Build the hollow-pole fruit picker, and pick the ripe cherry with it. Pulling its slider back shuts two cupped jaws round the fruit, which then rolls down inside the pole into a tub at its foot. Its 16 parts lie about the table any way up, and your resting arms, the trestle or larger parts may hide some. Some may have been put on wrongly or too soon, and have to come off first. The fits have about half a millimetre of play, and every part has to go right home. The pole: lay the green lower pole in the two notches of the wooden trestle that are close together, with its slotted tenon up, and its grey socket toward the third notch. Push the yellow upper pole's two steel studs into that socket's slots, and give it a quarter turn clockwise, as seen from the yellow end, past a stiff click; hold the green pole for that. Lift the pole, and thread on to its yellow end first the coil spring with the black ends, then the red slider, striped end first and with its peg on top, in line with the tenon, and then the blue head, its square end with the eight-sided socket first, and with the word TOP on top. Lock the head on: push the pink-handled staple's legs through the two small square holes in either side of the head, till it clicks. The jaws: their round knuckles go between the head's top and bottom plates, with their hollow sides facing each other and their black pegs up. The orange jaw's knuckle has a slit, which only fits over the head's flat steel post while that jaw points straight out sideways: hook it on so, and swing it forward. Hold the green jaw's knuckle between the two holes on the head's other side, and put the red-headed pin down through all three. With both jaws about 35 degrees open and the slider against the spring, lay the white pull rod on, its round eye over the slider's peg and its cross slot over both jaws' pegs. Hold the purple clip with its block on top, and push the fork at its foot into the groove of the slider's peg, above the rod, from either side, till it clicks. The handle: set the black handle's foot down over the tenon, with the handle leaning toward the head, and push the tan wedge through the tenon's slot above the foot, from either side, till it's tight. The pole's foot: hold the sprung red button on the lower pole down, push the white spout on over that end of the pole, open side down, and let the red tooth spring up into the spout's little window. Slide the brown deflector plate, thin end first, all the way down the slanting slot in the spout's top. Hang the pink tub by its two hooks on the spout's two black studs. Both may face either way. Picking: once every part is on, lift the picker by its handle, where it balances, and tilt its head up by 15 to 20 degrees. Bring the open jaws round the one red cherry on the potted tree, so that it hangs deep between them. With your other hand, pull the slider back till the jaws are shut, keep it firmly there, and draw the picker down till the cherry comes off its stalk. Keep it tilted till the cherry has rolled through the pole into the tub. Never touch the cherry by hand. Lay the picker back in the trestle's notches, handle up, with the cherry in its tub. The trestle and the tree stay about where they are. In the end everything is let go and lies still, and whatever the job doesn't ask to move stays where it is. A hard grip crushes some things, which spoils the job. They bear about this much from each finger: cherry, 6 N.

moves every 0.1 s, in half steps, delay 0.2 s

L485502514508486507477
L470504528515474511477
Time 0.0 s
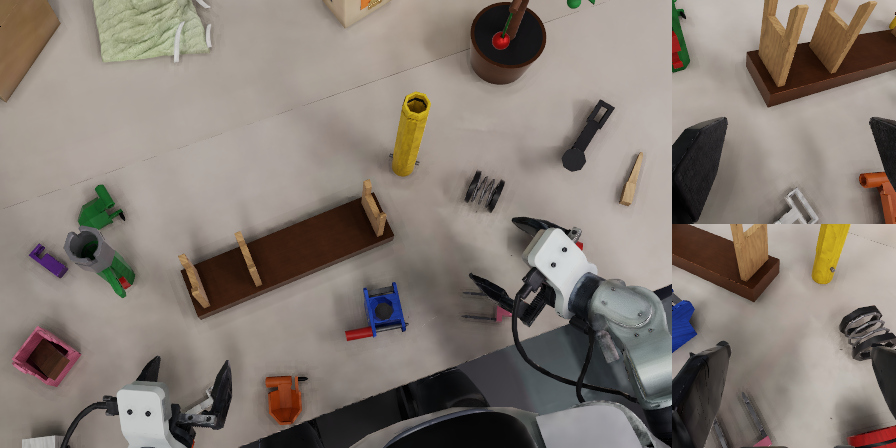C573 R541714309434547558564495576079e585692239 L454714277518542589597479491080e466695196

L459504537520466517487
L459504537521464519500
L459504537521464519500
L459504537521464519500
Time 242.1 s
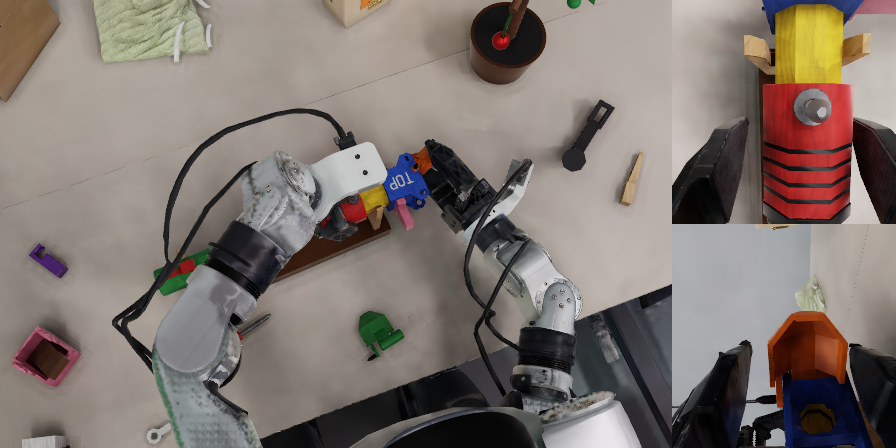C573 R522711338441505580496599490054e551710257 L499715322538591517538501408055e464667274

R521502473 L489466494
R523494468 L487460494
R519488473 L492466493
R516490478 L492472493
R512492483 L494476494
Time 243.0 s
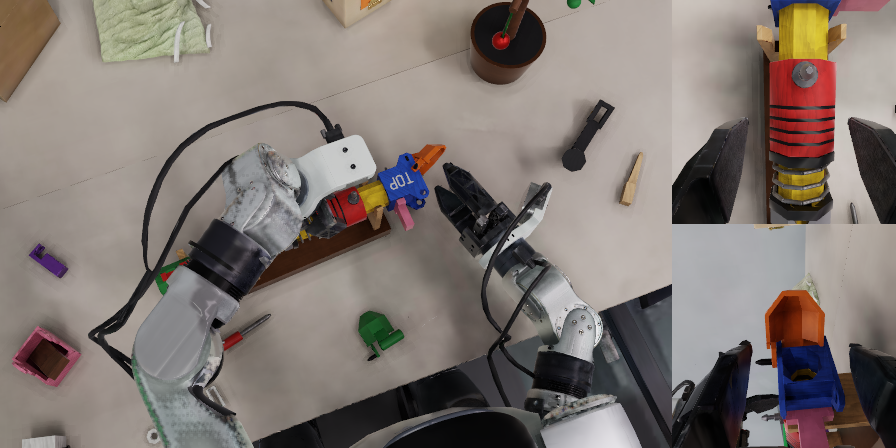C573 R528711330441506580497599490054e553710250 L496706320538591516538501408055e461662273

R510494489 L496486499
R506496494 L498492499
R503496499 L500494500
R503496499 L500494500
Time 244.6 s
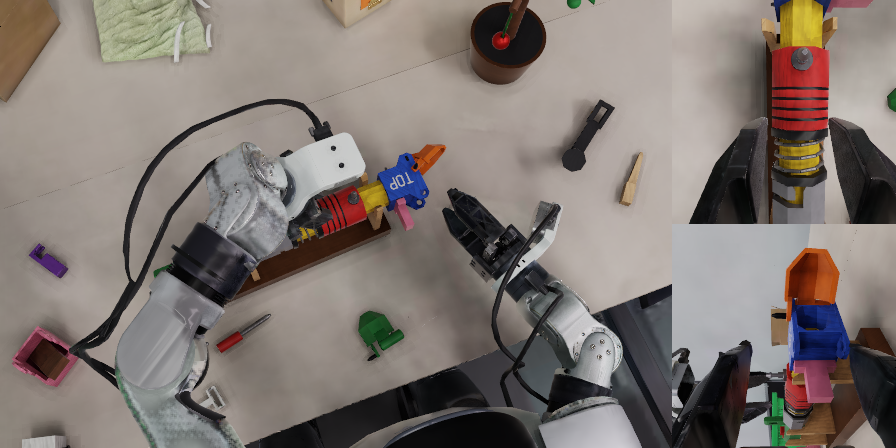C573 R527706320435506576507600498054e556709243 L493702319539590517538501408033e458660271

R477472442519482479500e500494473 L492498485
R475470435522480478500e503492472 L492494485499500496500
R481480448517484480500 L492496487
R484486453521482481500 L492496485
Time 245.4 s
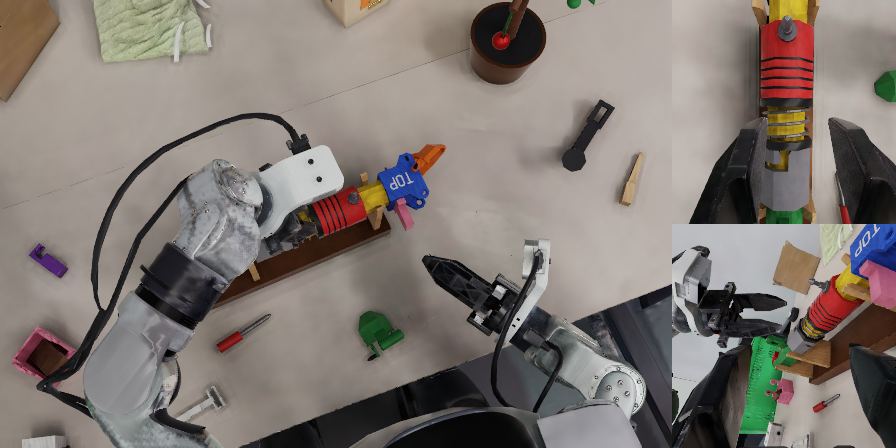C573 R519697299419503558525592531054e559707235 L488699314542589519540501408033e451659266

R490516474533474488500 L485492481500500494500
R490518478537474491500e535490501 L488494479500500494500
R492520480536472493500 L488492479
R492522485535472497500 L490492480502500494500
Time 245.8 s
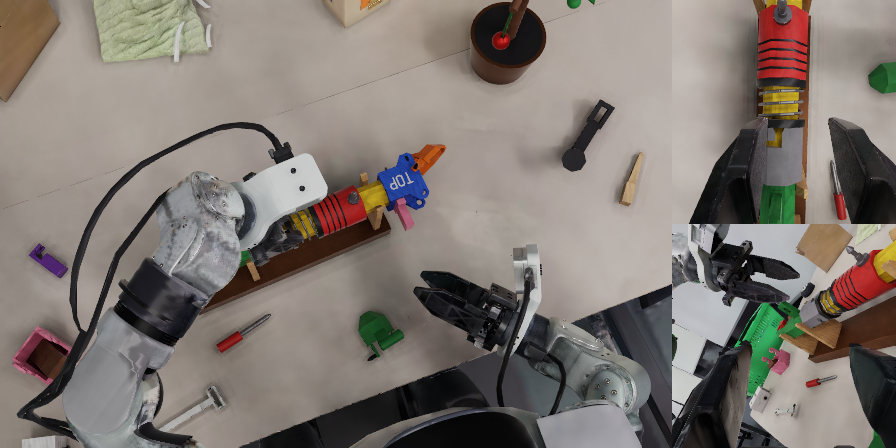C573 R517698294410496543522581554054e563706235 L485697311544587521542501409033e448659262

R492522487535472497500 L488494479502500494500
R493522489535472497500 L488494479502500494500
R493522489535472497500 L488494479502502494500
R493522489535470497500 L488496479500500494500
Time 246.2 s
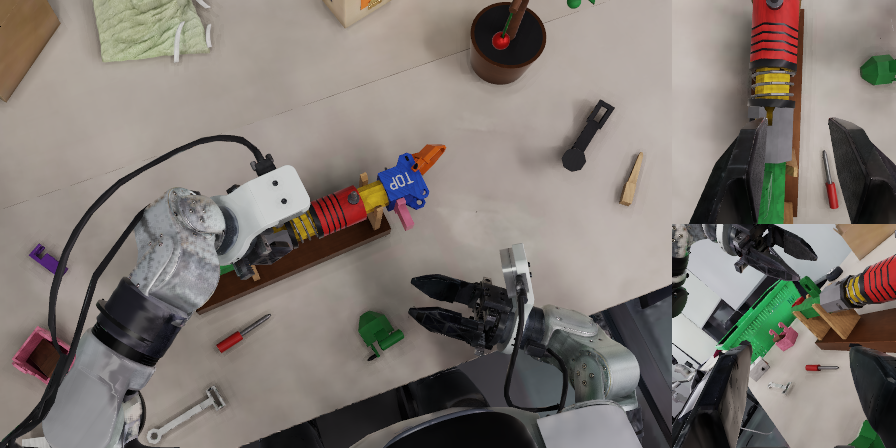C573 R515700291403490523511567574054e568705238 L482695308546586522542501409033e444658258

R493520489535470497500 L488500479500500494500
R493520489533470496500 L488502479500500494500
R493520489533470496500 L486502479502500494500
R493518489533468496500 L488504479502500492500
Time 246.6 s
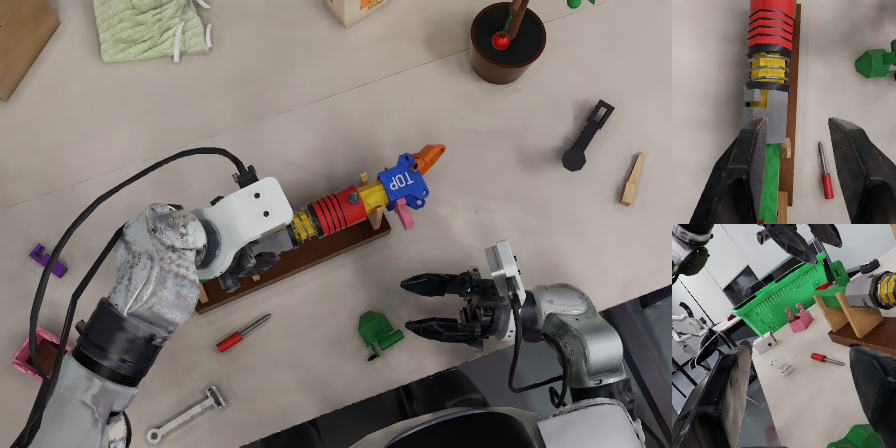C573 R513702289401487502495549587054e570705245 L478694305548584524544500410033e442659253

R492516491533468496500e519490552 L488506479502500492500
R492516491533468496500e522486555 L488510479502500492500
R492512491532468498500 L487510481502500494500
R490506491531466502500 L488514484502500494500
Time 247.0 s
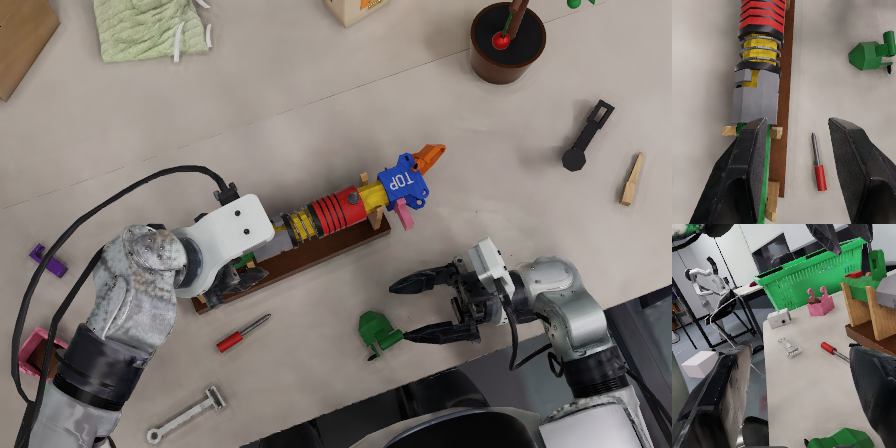C573 R512704287403491479477531592054e570705254 L475695301551582525544500410033e439659248

R494508494530466497500 L490514484502500494500
R496512494531466495500e500482557 L488518484502500492500
R495512496531468495500e504476558 L490518484504500493500
R495510496530466497500 L490518486504500495500
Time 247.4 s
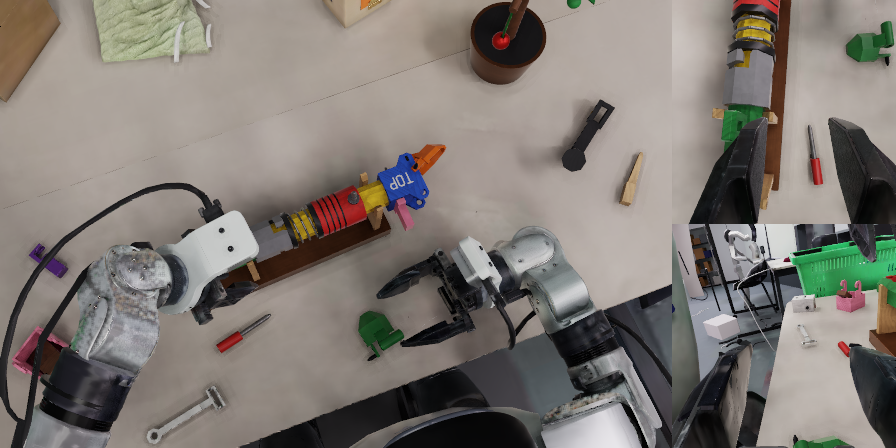C573 R509704285410496457457513589054e571703264 L472697298553580526545499411033e438660243

R491506495530466499500 L492518487504500495500
R494508498530466497500 L492520487502498494500
R494508498530468497500 L490522486502498494500
R495510503530468497500 L492520487502498494500
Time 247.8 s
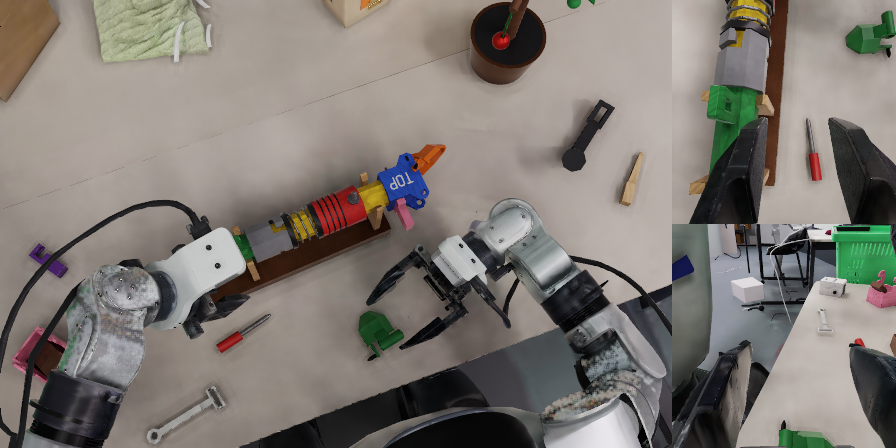C573 R508705283422508438438498578054e571697275 L470700295555579528546500411033e437661238

R495510503530468497500 L492522487502498494500
R496512505532468498500 L490522486502498492500
R496512505532468498500 L490522486502498492500
R498514508533468496500 L490522486502498494500
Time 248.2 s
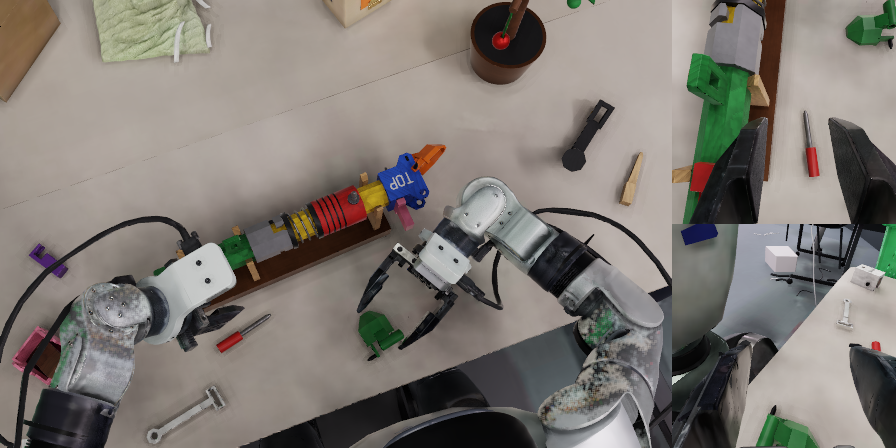C573 R507707282437523426422486561054e568690285 L468704293557577530547500412033e436662235

R496516511533468494500 L487522487502498494500
R498516512533470494500 L486524485
R498516514533470496500 L486524485502496494500
R496516513535470497500 L486526485501496496500
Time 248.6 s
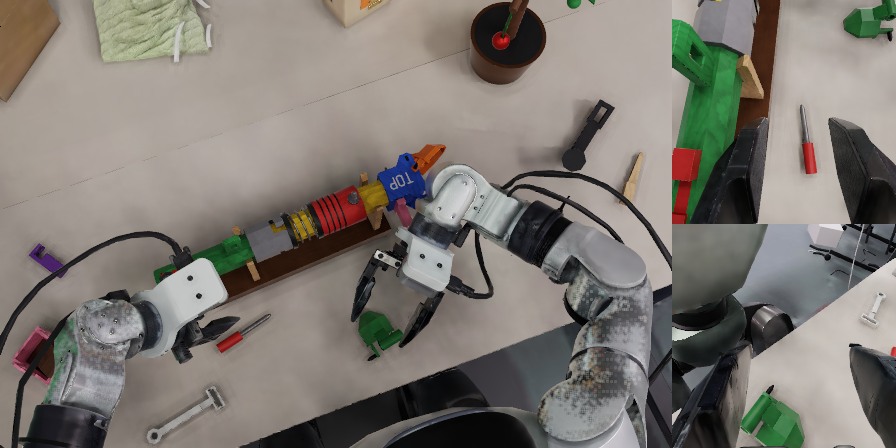C573 R507709282456540420410480539054e562683293 L466707291560574531547500412033e436663232

R494516517535470495500 L486526485502496494500
R498520520537470495500 L486524485502498494500
R499522523540470494500 L484524484
R498520525540470494500 L487526483501496496500
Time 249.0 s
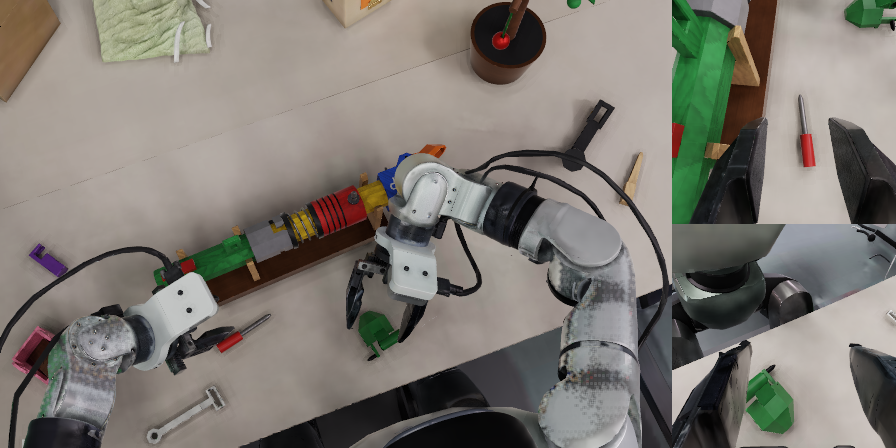C573 R507713283473555421404477517054e555677297 L464711289561572534548500412033e436664230

R496520526540470494500 L485528482501496496500
R495518528540470494500 L485528482
R495520528542470495500e460464508 L484526484501496496500
R495518528542470495500e461460509 L485526482e502518488
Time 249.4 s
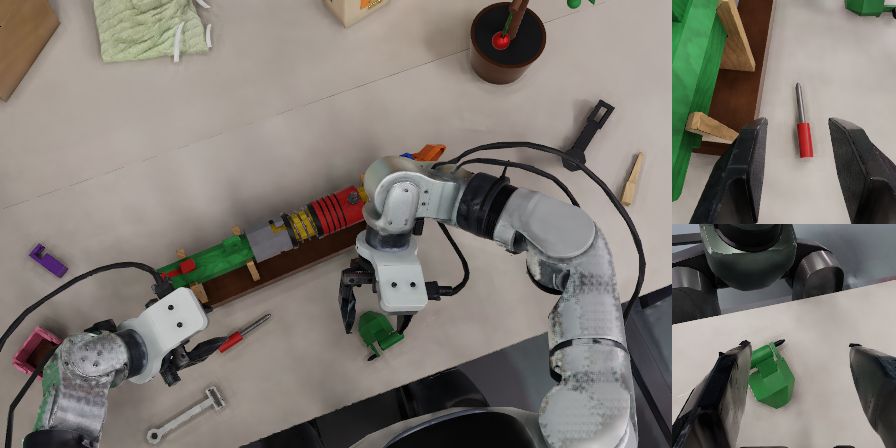C573 R507717284491571430402480492054e548673299 L462714287562569536550501413033e436665228

R497518528542468495500 L487528481500498494500
R498520527540470494500 L486524485
R495518530539470496500 L485518489503498497500
R491516529541468497500 L485524482501496496500
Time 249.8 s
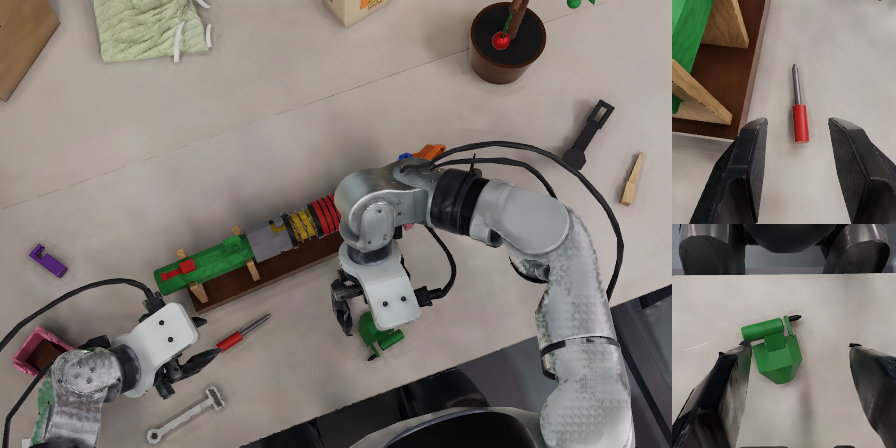C573 R507721287507584446405488470054e542669299 L460718285564567538551500414033e437668227

R490514530541468497500e461462498 L487526481500496494500
R491506527530480499500e469460498 L492520487
R495502522517492499500 L492518487
R496500513508500502500 L493520483
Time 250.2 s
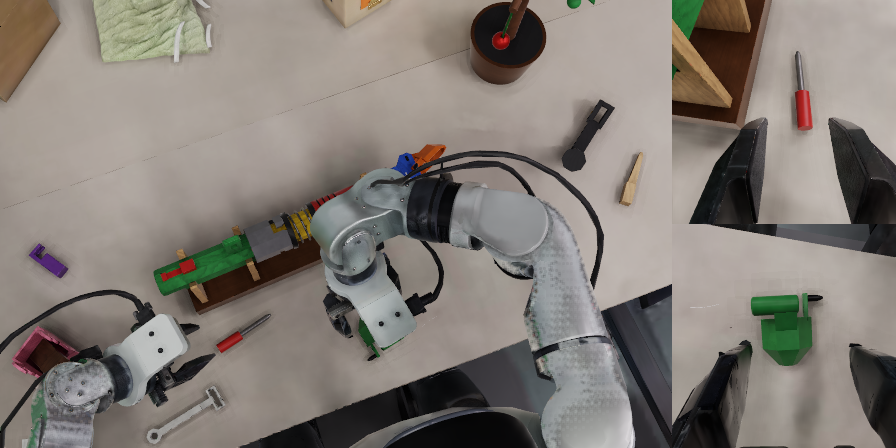C573 R506724289517592466413498451054e538666299 L457721283564565540552501415033e437670226

R491494514508500502500 L494522481497498497500
R489492515507500504500 L494522481499498496500
R488490519507502504500 L491522482
R489492513505502504500e490482499 L491520482
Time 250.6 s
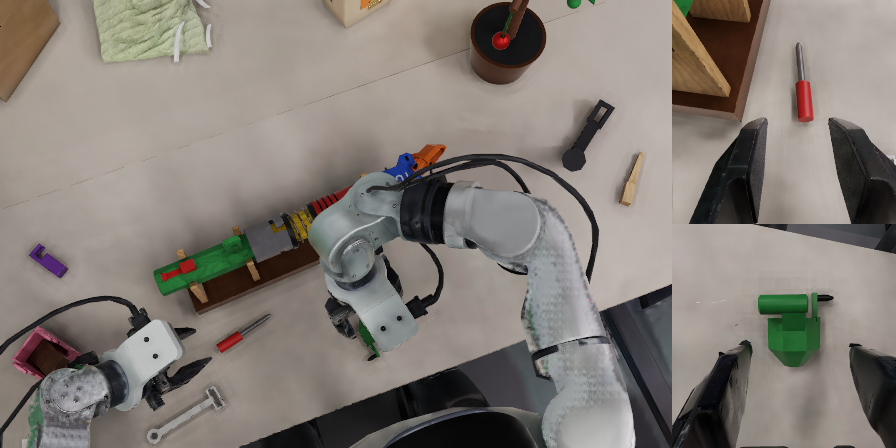C573 R507725289519592467413500450054e536663299 L456723282565564541552501415033e437671226

R493496508e490482499 L493518483
L499514485
L500512487
L502510488
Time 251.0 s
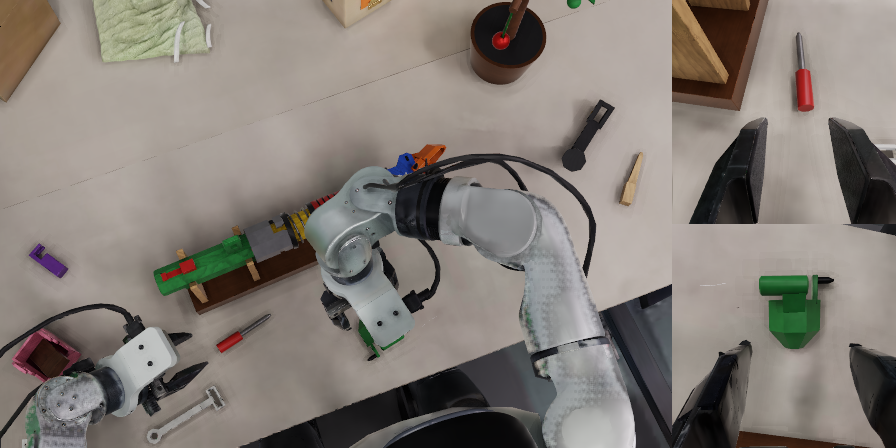C573 R506724291517594470413500450054e535662299 L455724281565563542553502415033e437673226

L500510487
L502510488
L499508491
L499506496
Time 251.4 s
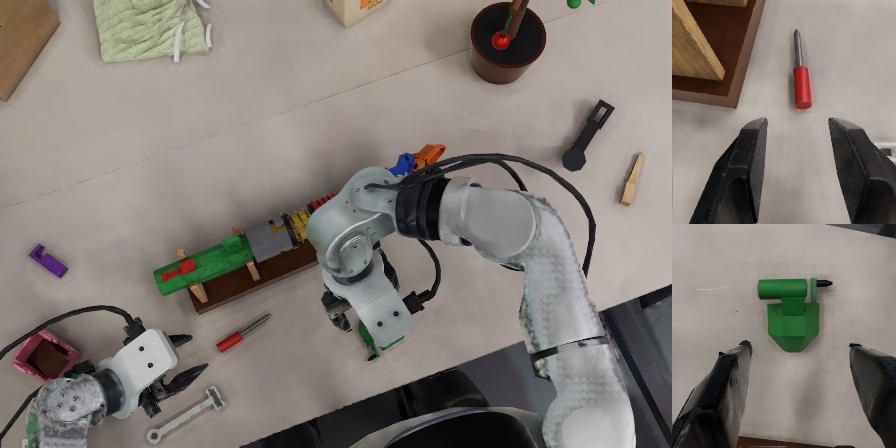C573 R506724290517593468413499451054e535662299 L455725280566563541553501415033e437673225

L499504497
hold
hold
hold
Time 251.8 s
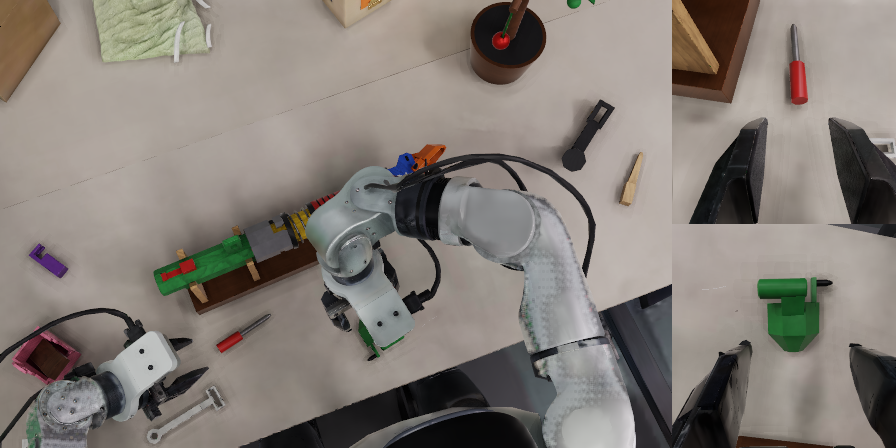C573 R506724291517593469413500451054e535662299 L455726280566564541553500415033e437673225

hold
R500504500 L504504501501498498500
R503508499 L510506503499496497500
R503514499500498500500 L511510506
R506516500 L510510508497496501500
R508518502 L512510508497496501500
R508518502 L512510508
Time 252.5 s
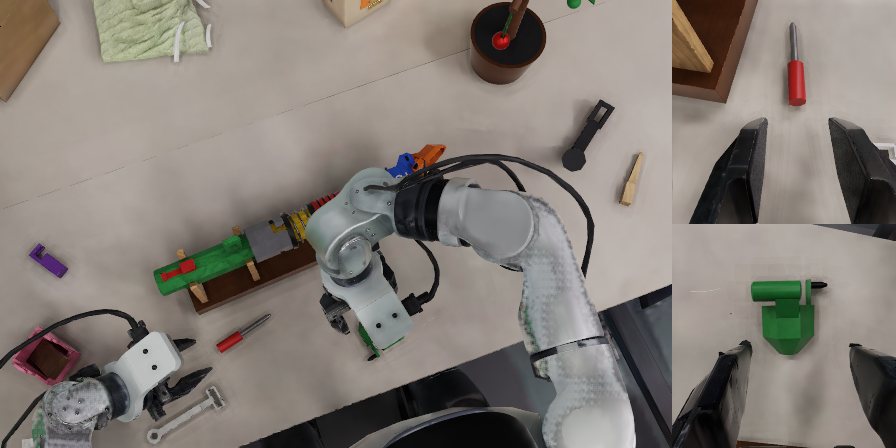C573 R506725290516593468413498451054e535662299 L456727280565563542555498416033e437674225

R506518502501498498500 L512510508500496500500
R506518502 L512510508500496500500
R506512502 L508504507
R506512502 L509506505
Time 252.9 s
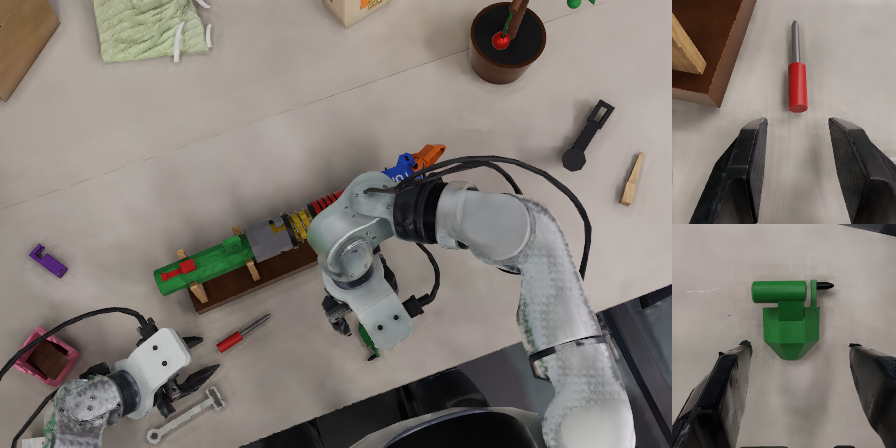C573 R506728290517593467413498450054e535664299 L458729281564564543557498418033e437675226

R507516498 L511508506
R508520496 L514510509
R508520496 L513510511
R508520496 L511508510
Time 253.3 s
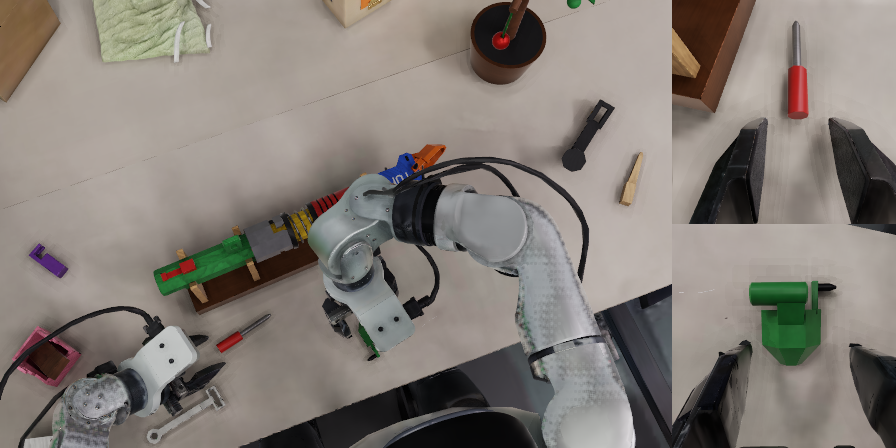C573 R506729289517593467413498451054e534665298 L460731282564564543557498418033e438676226

R508520496 L511508510
R508520496 L510510509
R508520496 L511510510
R507516498 L506510506
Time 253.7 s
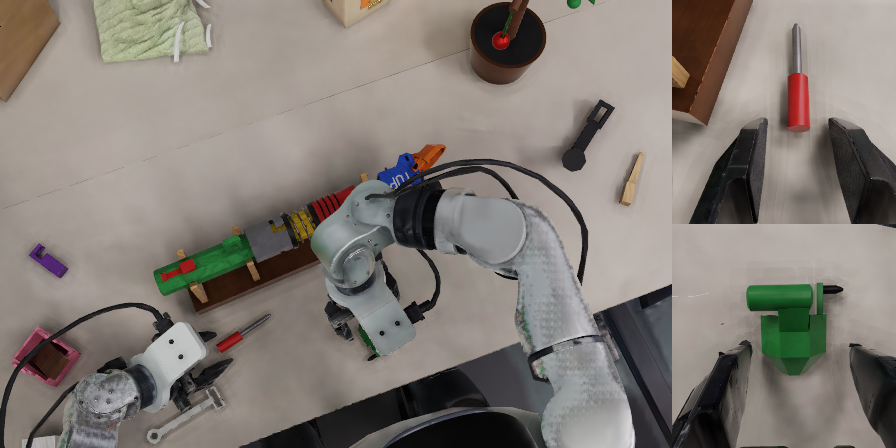C573 R507732289516593467413498451054e535667298 L462732284564563543557498418033e438678227

R507510498 L502508501
R500500500500500500500 L500500500500500500500
hold
hold
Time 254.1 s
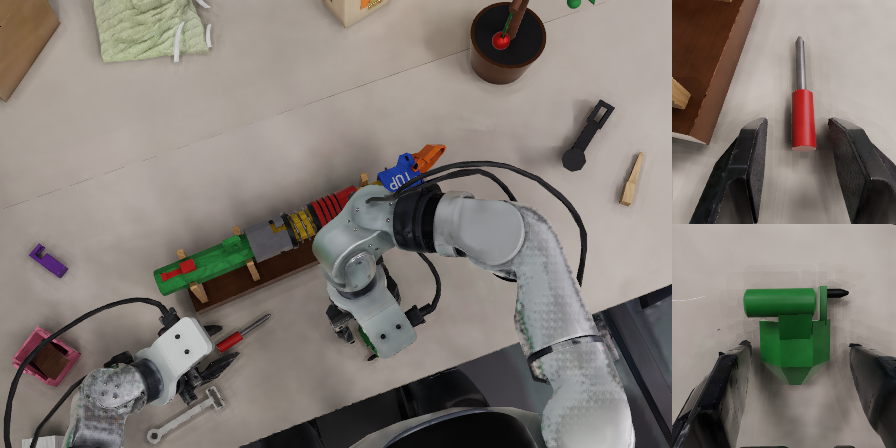C573 R507734288516593468413498451054e535668298 L463732285565563544557499418033e438678228

hold
R500502500500500500460 L498502499500500500468
R500502500500500500460 L498502499499500502468
R500502500500500500460 L500502500500500500482
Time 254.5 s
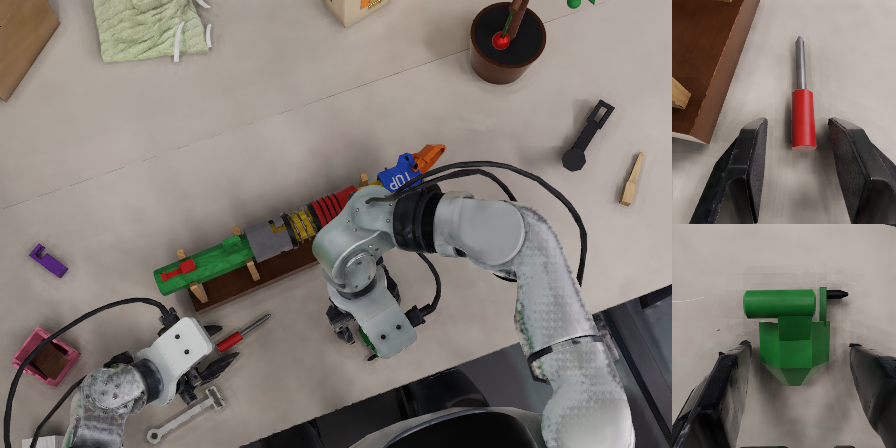C573 R507734288516593467413498451041e535668298 L463732285564563544557500418019e438678228

R503502499500500500463 L503502499498500499490
R503502499500500500463 L500502500498500499490
R502502501500498500463 L500502500498500499490
L502500501
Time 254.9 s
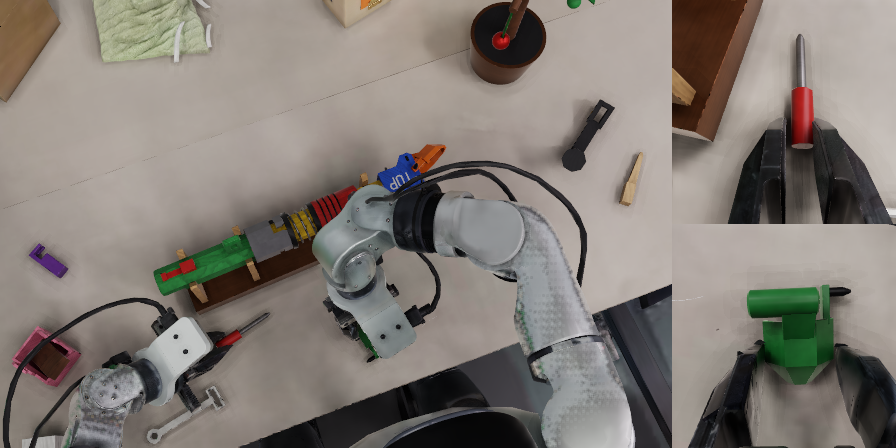C573 R507734288516593467413498451039e535668298 L462732285564563545557500418012e438678228

L501502498
L501502498
L500500500
R505454504503506505490 L508466502506506506490
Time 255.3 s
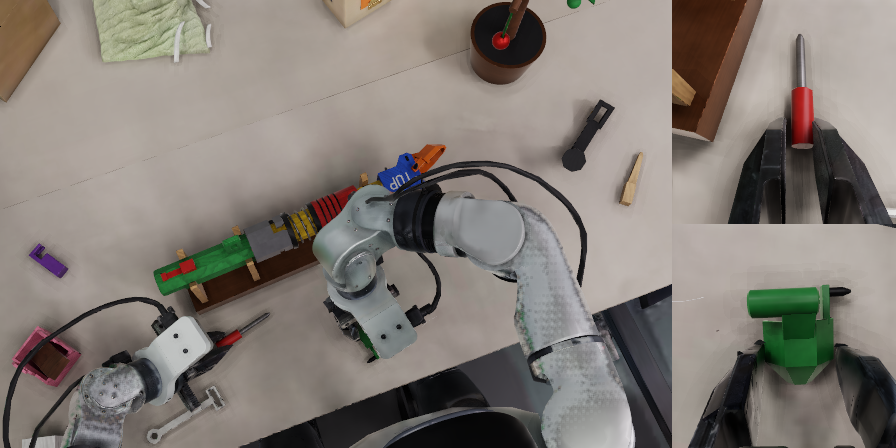C573 R507734288516593467413498450039e537665299 L462732285564563544557499418012e438677228

R511408510506510513490 L515430507513514511490
R515392511507516523490 L527418515524524516490
R514406502507518532490 L532426525532530517490
R515432507507522536490 L532442523534532519490
R511448510509522539490 L529446522535532522490
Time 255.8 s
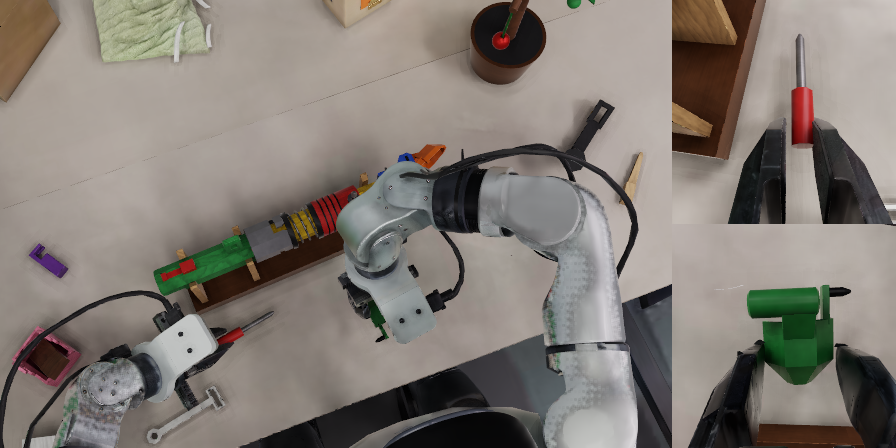C573 R511718294503596474409492460039e548656299 L465723286563565542548510413012e437672227

R512466516511520537490 L529446522535532522490
R510472522514522536490 L529446522535532522490
R510478522514522536490 L529446522535534522490
R509478524513524538490e571508464 L529448522535534522490
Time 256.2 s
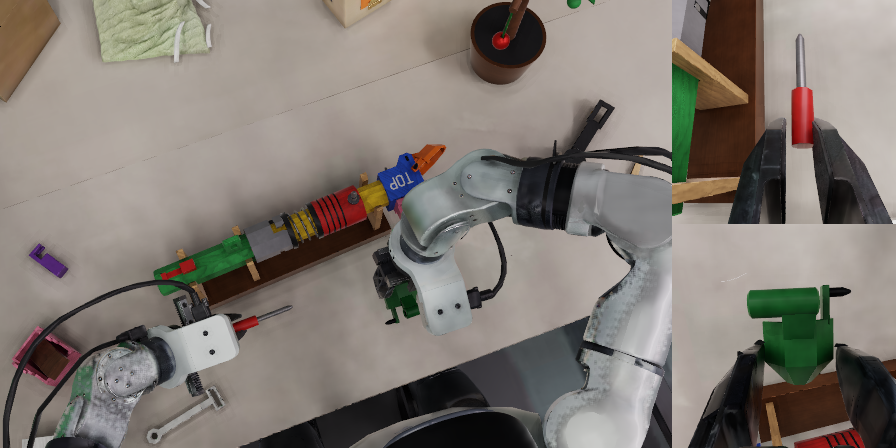C573 R515711297478596481407473474039e564650296 L470716288563566542528531409012e437669228

R509480524513524538490e565510460 L529448522534532524490
R508480526513524538490 L531448521535532522490
R506480527515522537490 L532448519535534522490
R508482526515524537490 L532450519535534522490
